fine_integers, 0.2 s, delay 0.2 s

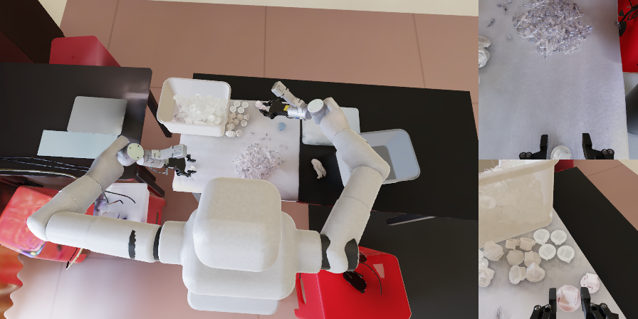R 582 -84 71, 33 75 -58, 91 -41 -1, 28. L 311 201 62, 8 -73 -68, -99 -13 1, 39. Camera -20 12 1219, 30 0 -95, 5 -100 2
58238,-8379,7101,-20329,-13051,-10459,2757,31093,20129,6216,18599,-16301,7983,3920

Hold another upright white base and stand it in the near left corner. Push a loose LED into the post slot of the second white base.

62004,-8008,12638,-20269,-13041,-10631,1226,32438,13083,8506,18425,-18082,6655,1154
